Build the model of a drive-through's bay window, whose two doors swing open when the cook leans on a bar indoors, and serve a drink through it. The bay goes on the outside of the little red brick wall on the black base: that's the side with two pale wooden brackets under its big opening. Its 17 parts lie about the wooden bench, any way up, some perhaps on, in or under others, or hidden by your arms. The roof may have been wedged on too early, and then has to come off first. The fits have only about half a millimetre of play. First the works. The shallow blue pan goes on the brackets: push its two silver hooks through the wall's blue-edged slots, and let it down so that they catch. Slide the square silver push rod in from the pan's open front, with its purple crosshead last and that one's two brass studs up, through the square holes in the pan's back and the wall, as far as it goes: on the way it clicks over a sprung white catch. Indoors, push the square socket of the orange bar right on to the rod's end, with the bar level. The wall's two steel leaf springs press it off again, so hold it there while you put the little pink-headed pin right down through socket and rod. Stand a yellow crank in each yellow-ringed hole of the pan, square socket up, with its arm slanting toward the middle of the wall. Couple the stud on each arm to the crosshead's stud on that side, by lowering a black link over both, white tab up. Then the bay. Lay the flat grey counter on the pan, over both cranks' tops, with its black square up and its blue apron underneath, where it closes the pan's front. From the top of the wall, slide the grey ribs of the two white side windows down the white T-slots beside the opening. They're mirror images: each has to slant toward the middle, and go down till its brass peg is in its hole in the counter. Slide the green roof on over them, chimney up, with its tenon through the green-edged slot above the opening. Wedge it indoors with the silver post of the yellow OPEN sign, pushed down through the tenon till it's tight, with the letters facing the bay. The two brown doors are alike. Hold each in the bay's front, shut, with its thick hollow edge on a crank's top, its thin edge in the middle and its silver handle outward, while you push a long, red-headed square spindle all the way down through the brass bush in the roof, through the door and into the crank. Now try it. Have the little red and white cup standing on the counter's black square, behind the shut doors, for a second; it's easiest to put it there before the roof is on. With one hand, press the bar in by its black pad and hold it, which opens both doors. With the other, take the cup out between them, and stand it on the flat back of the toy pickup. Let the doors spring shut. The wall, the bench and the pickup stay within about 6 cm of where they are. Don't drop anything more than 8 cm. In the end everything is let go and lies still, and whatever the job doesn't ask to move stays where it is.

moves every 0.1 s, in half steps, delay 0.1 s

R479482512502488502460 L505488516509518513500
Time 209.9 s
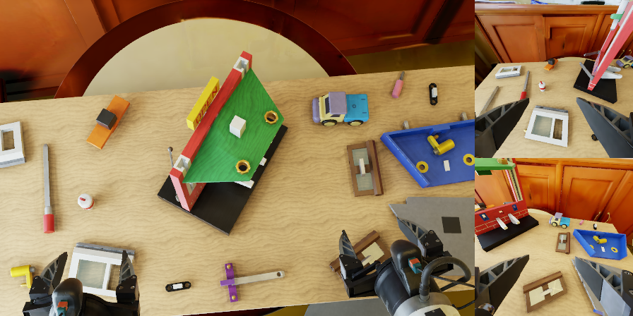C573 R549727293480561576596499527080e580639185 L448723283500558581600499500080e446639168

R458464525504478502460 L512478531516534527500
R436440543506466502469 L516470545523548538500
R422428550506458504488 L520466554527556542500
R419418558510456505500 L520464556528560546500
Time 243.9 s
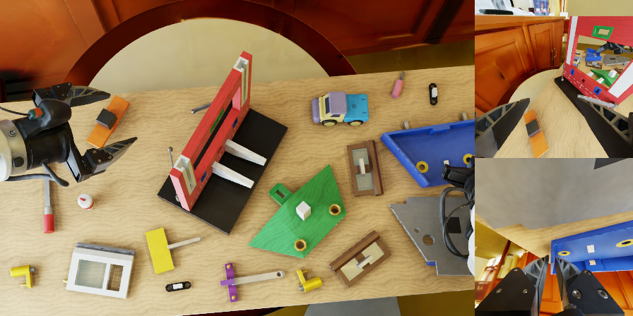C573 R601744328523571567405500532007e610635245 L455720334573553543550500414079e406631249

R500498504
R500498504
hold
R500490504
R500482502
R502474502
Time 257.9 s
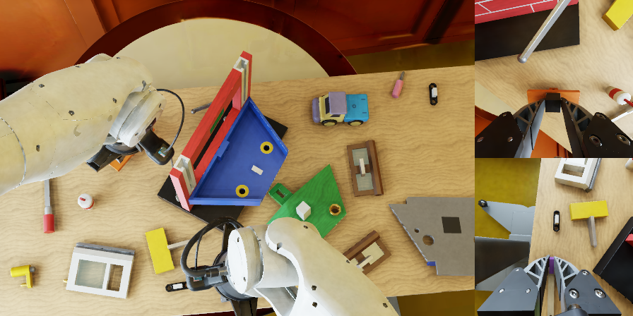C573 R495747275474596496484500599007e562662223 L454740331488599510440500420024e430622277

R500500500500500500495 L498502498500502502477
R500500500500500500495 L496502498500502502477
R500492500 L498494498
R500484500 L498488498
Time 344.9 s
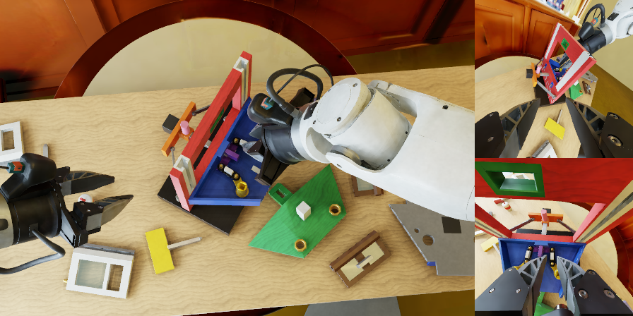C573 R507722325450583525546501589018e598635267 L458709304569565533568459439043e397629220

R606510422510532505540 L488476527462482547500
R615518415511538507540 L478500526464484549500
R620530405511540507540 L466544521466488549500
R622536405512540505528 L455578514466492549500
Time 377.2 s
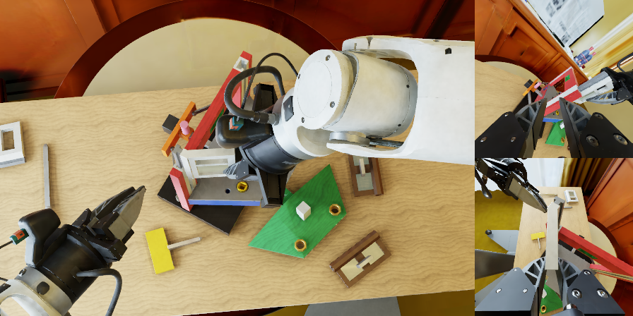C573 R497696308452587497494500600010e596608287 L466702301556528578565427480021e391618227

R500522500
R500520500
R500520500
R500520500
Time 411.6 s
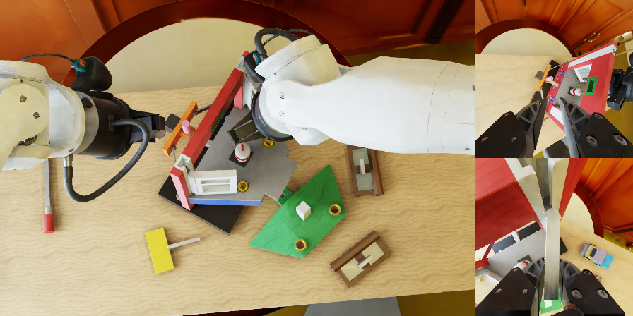C573 R511719331487597521586500551010e582620290 L471704321546586522589454493020e399621248

R500510496
R500510498
R500510498
R500510496
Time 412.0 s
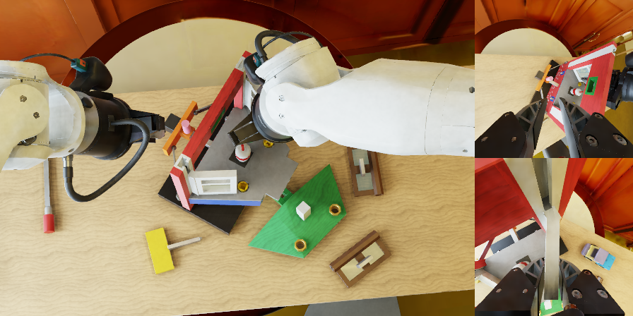C573 R511721331487597521586500551010e582621290 L471704321546586522589454493020e399621248

R500508496
R500500500
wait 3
R500500500500500500514
R500500500500500500514
R500502498500500500510
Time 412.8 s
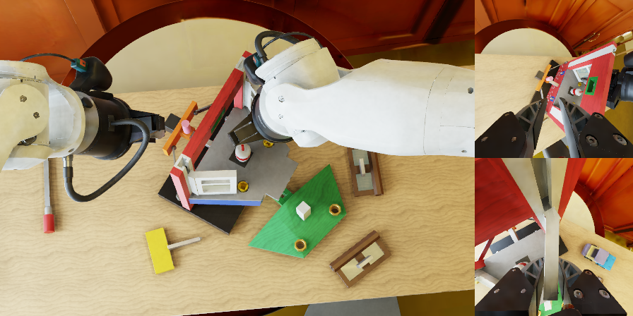C573 R511721331487597522586500550022e582621290 L471704321546586522589454493020e399621248

hold
hold
R500502496
R502492494 L484508479512518497540
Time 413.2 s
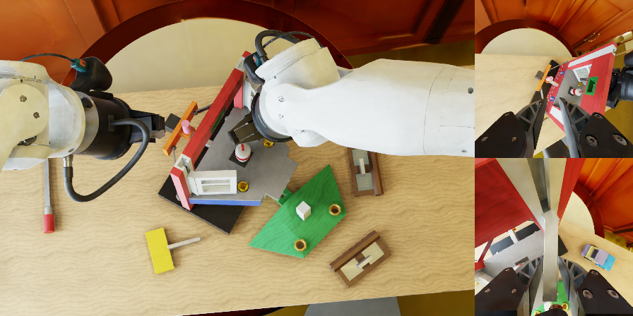C573 R511720331487597522586500550022e582621290 L471704321546586522589454493020e398620246

R503482492 L467518459525534492540
R507468487 L449542430533544491540
R514460481502498502500 L450552420543550489526
R532478454509492507500 L451572406545550490513
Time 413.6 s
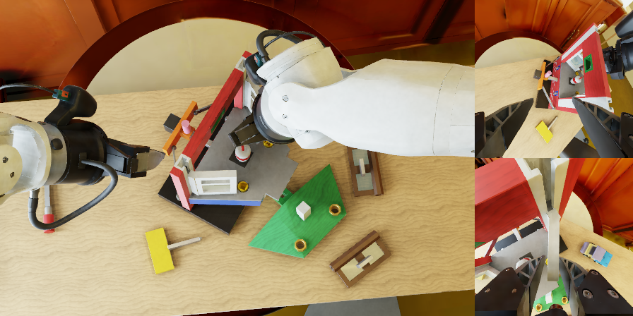C573 R511716329487597522586500551022e585620289 L465708314559576528579454458071e394618239

R550496432517488511500 L455582404547550492500
R564532403517484515512 L465592407547548494500
R568554397521482518512 L471594413547546494500
R566570395519482516506 L494598427541540495500
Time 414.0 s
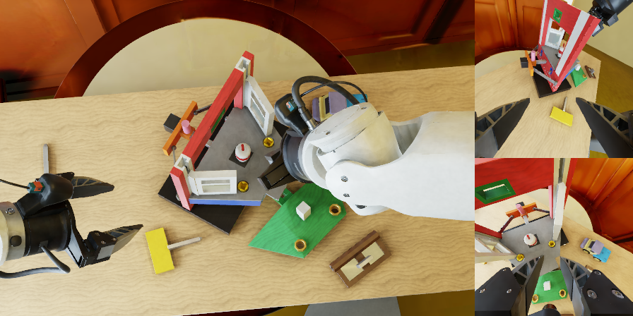C573 R520718315471588537579500562034e601618279 L458725295577557529548478415079e395623233

R560572400517484515500 L509602442536534499500e558586507
R544566425515486513500 L519584459530526498500e558580505
R539562443511488509500 L514566471522516498500
R521536468506494504500 L503536486512508501500
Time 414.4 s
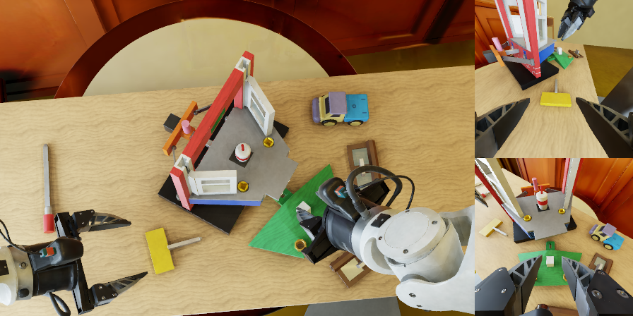C573 R528730301456578544571500570034e608620269 L461741286583549525529500404079e404636234

R512518481 L498514496
R500502496
hold
hold
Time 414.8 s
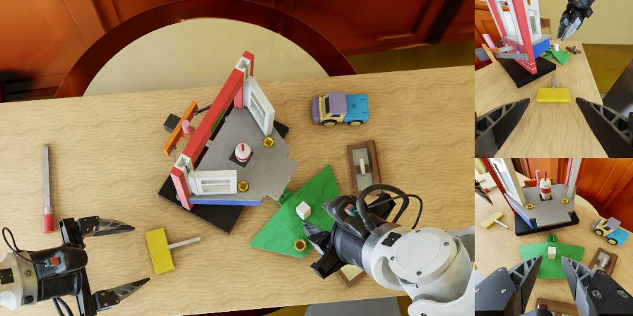C573 R529732299456579544571500571034e608622268 L460743286583550525528501404079e407639235

hold
R496506504496500496500 L510506503
R491512509492500493500 L520512506498500502500
R485512515 L528514506
R485514513 L525514508498500502500
R487518507 L521512508
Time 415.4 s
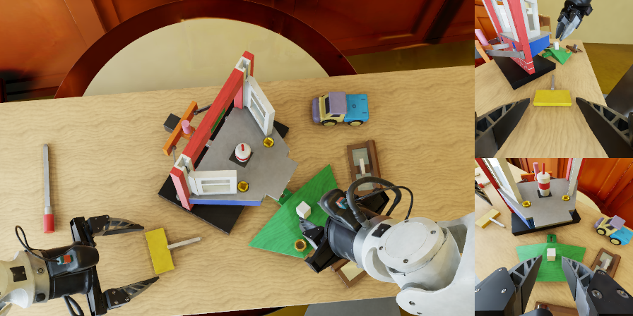C573 R528735301459581542571500571034e606623270 L465746287582551524529500404079e409641236

R487518507 L517510507
R487518507 L516510505
R489516507 L514510505
R490516505 L506506502
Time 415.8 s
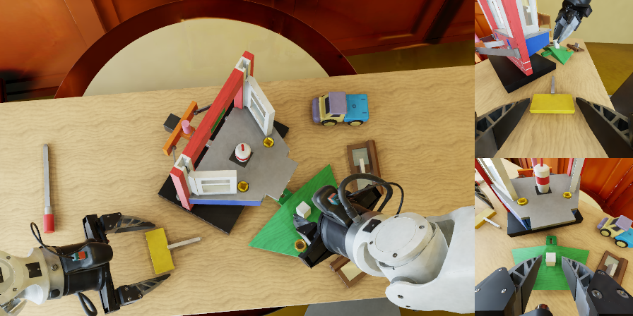C573 R526738303459581542571500571034e603626272 L469747288582551524529500404079e411642238

R490514503
R492508501
R496504500
R498502498498500500467 L500500500500500500460
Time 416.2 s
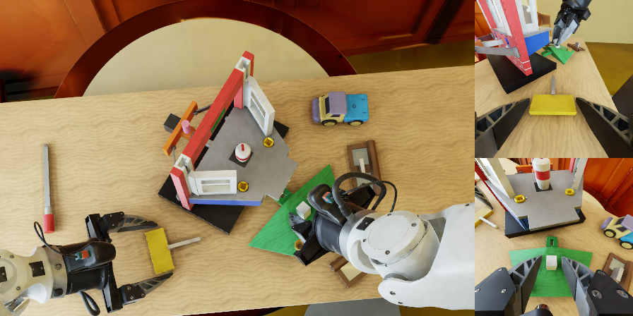C573 R525740303459581542571500571034e601627272 L469748288582551524529500404079e412643238

R498500498498500500467 L500500500500500500460
R498500498500500500481 L500500500500500500460
R498500500500500500486 L500500498500500500460
R498500500500500500486 L500500498500500500460
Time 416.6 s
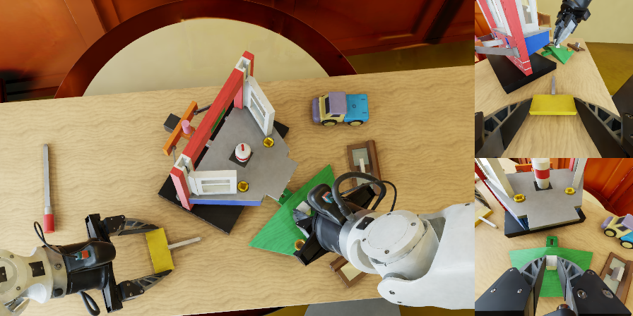C573 R525740303459581541571500570016e601627272 L469748288582551524529500404068e411642238

R498500500500500500486
R500492500 L500492500
R500484500 L500484500
R500474502 L500474502
R502468504 L500468504
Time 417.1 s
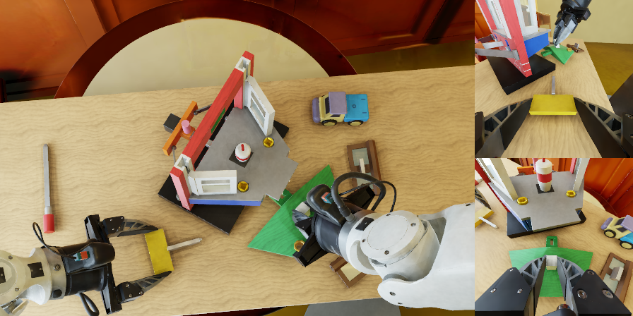C573 R524738303459582541571500571016e602626272 L469745288582552524529499404068e409641237

R502468504 L502470504e477482482
R502472504 L502472504e481486482
R502484504 L502482502
R502492504 L500494500
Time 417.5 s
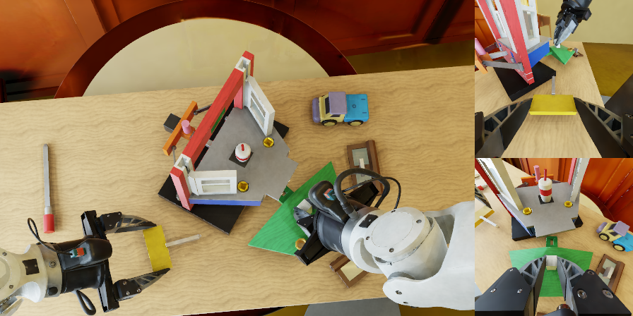C573 R525733303459582541571500571016e605623272 L469740288582551524529500404068e405638235

R500496504
R500498502
R500498502
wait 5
R512478475500490494490 L495474512518516505490
R524460450501482488490 L488450525537534511490
R528438448505480488490 L478424546553546512490
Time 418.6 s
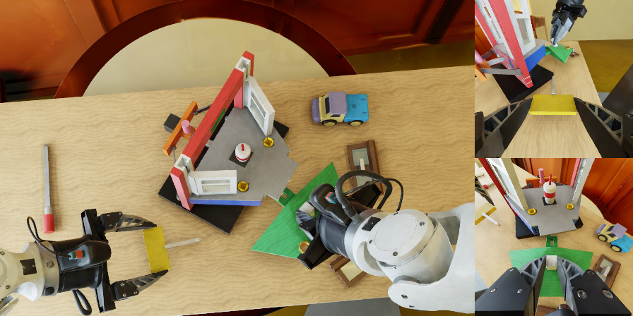C573 R526729297460583538565497575016e608619270 L468736290583552520516513402068e403635235

R523422462507480492490 L476412550561554513490
R499408508509486507490 L474404554567556515490
R478402550511490519490 L475400558569558515490
R460402579508490521490 L482402555569560512490
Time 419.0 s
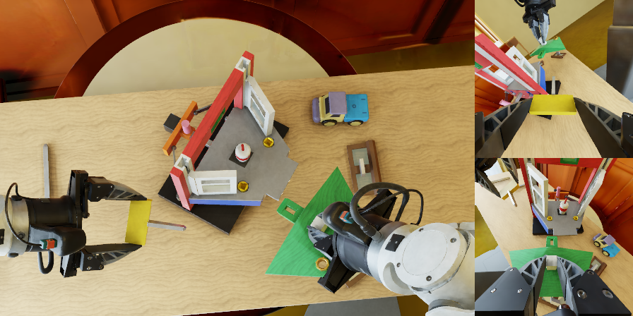C573 R526712296452580537556495583016e615610266 L462718298583555508471555422068e398626238

R449408588506488521490 L486408555569560510490
R443422584505490516490 L498424546566562507490
R448436574503492512490 L511432543562564503490
R454464549503492508490 L515438535562572505490
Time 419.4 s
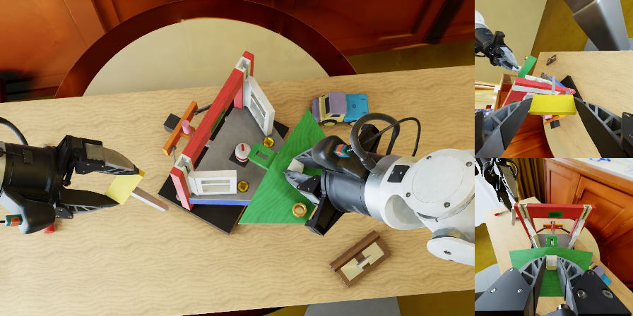C573 R515696311440572535550500587016e615605268 L462704306582558498444579474068e397620244

R463488531 L515438537564576505490e515456569
R473502514 L519434540570580504490e518448572
R477502510 L519434538570580506490e519444566
R489502507 L519438538562572505490
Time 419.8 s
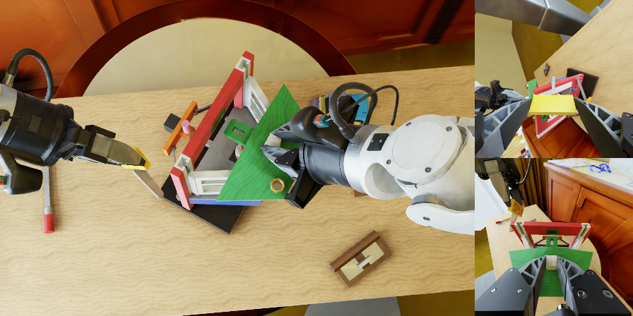C573 R509694316439571535549500587016e612606272 L465692312574565484446572543068e400612256

R496502502 L519444534558570503490
L531450537556572500490
L541454539554572500490
L553458538552574500490
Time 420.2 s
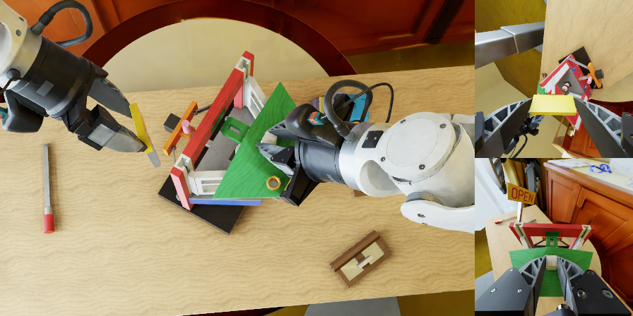C573 R509694316438571535549499587016e611606273 L470684318564573477477548585068e405605266

L557460539552576500490
L557464539550574500490
L557466539546570500490
L544488528532550501490
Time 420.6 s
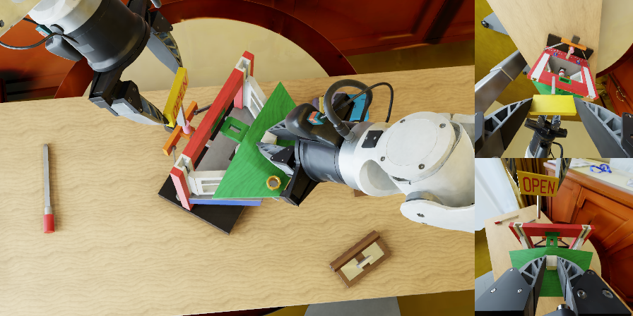C573 R509694316438571535549499587016e611606273 L482677326551582474529512595068e415600276

L531506516522532500490
L514520505510516501490
L508524499e513496507
L502518498e506494504
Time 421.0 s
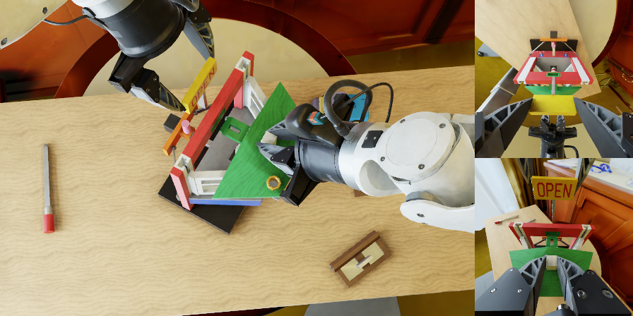C573 R509694316439571535549499587016e611606273 L488678328545586475548499588068e421598280

L498504500
L500496502
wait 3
R498500502
R496500504498502500490
R492498505
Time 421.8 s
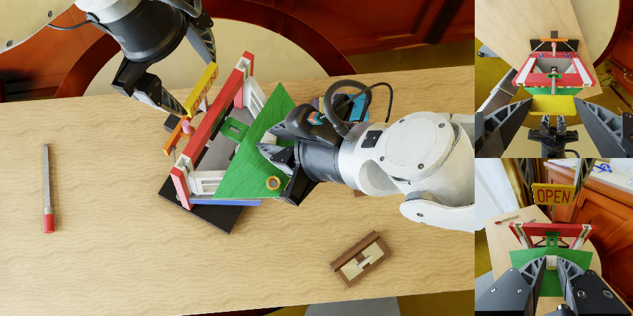C573 R508695316439571534549500587016e611606273 L488679328545586475549500587068e422598281

R491498507
R491498507
R491498507
R491498507
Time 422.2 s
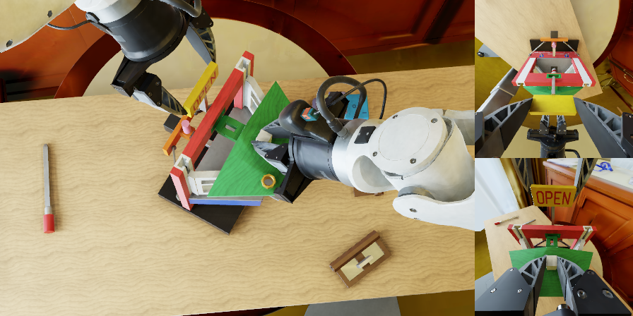C573 R507694317439571534549501587016e610607275 L488679328545586475549500587068e422598281

R491498507
R491498507
R489498507
R489498507
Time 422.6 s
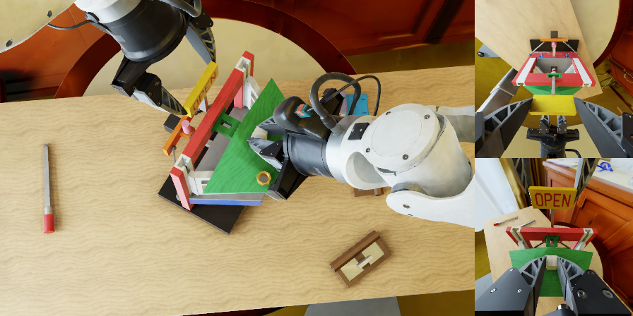C573 R505694318439571534549500587016e609607276 L488679328545586475548500587068e422598281

R500500500
R500500500
hold
hold
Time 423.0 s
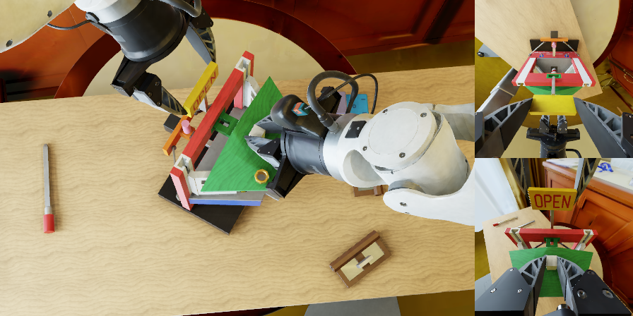C573 R505695319439571534549500587016e608608276 L488679328545586475548500587068e422598281

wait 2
R498498502
R496498502
R494498504
R492498505
R492498505
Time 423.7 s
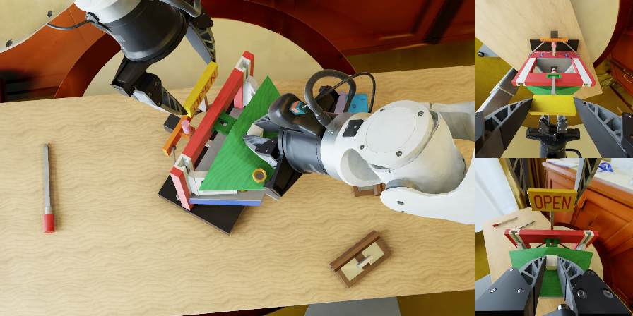C573 R504695319439571534550500587016e607608277 L488679328545586475548500587068e422598281

R492498505
R490498505
R489498507
R489498507
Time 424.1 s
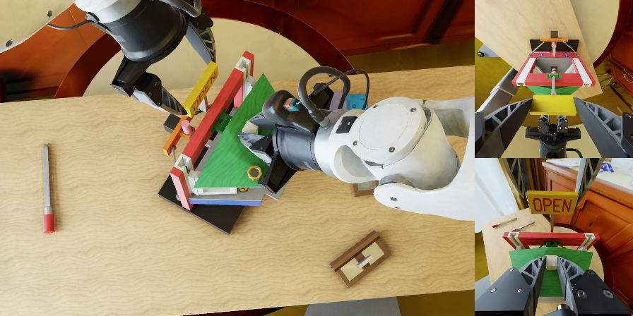C573 R502695320439571534550500587016e606608278 L488679328545586475548500587068e422598281

R492498505
R492498505
R490498505
R490498505
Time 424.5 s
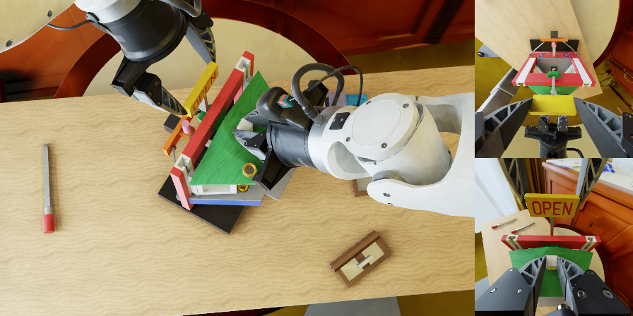C573 R501695321439571534549500587016e605609279 L488679328545586475548500587068e422598281

R490498505
R490498505
R492498505
R492498505
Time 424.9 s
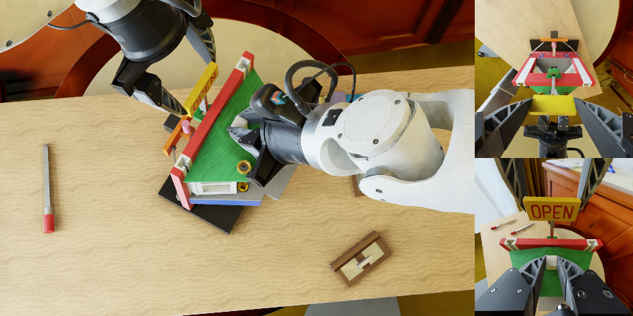C573 R499695322439571534549500587016e604609281 L488679328545586475548500587068e422598281

R492498505
R500500500
R500500500
hold
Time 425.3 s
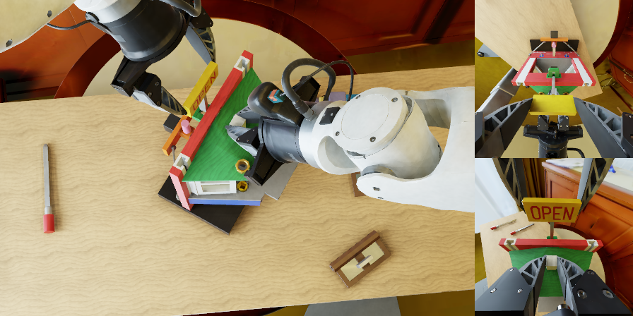C573 R499695322439571534549500587016e603609281 L488679328545586475548500587068e422598281

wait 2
L500504500
L500506502
L500508500
L500510498
L500512498
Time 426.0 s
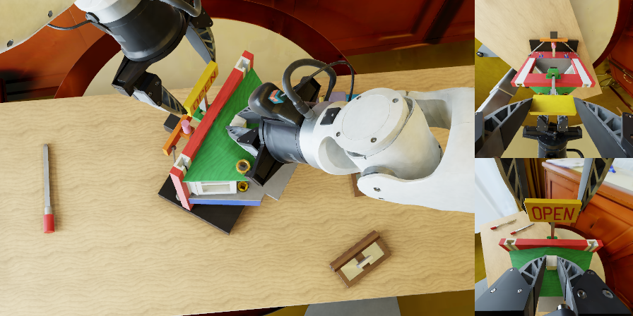C573 R499695322439571534549500587016e603609281 L488680328545586475548500588068e423598281

L500514500
L500514500
L500514500e504494502
L498514498e504494502
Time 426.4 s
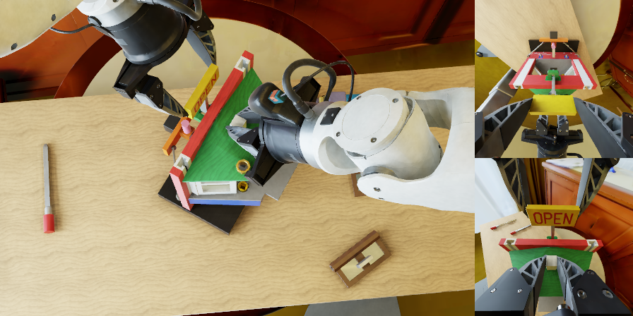C573 R499695322439571534549500587016e603609281 L488682328545586475548500588068e423599281

L498510500
L500510500
L500510500
L500512500
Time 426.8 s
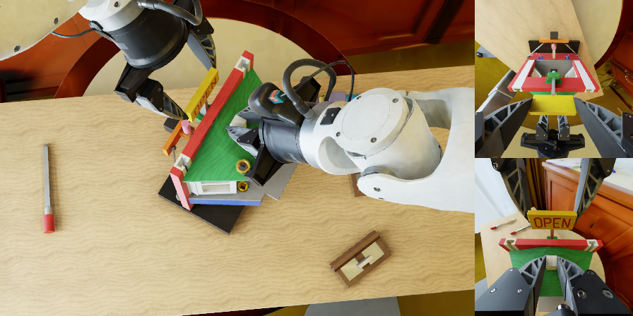C573 R499695322439571534549500587016e603609281 L488684328545586475548500588068e424599282

L500512500
L500514500
L500514500
L500514500
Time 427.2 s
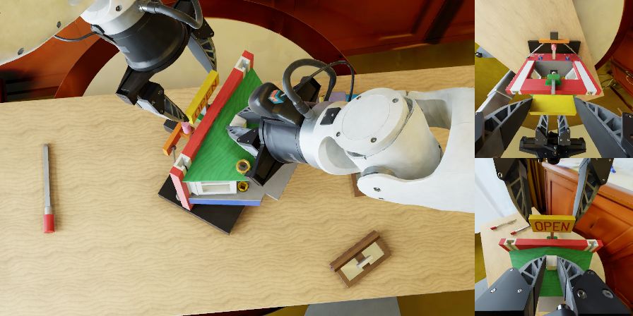C573 R499695322439571534549500587016e603609281 L488686328545586475548500588068e425600282

L500512500
L500512500
L500512500
L500514500
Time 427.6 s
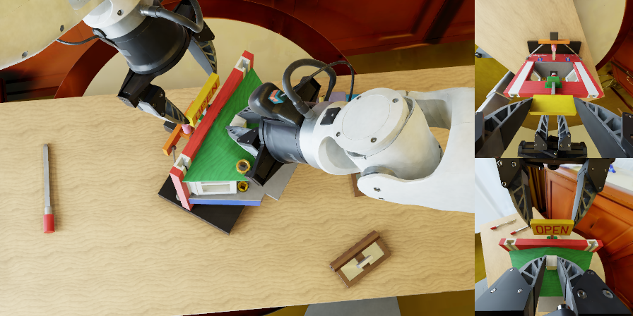C573 R499695322439571534549500587016e603609281 L488688328545586475548500588068e425601282

L500514500
L500514500
L500512500
L500512500
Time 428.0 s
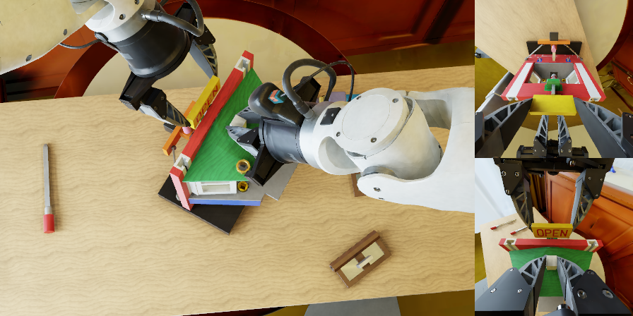C573 R499695322439571534549500587016e603609281 L488690328545586475549500587068e426602282

L500500500
hold
hold
hold
